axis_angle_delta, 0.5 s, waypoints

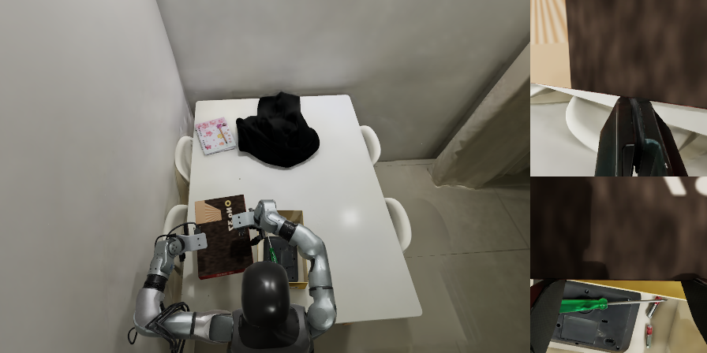R 312 51 170, -7 33 -94, 99 12 -3, 81. L 300 252 161, 49 -31 -82, -87 -12 -47, 0. Camera -94 23 1164, 54 -3 -84, -4 -100 1

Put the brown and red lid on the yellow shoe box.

right position: 0.4 -5.9 1.1; rotation: -0.32 0.27 -0.91 1.5; gripper: 8.1
left position: 1.7 -8.0 1.2; rotation: -0.21 -0.06 -0.98 5.8
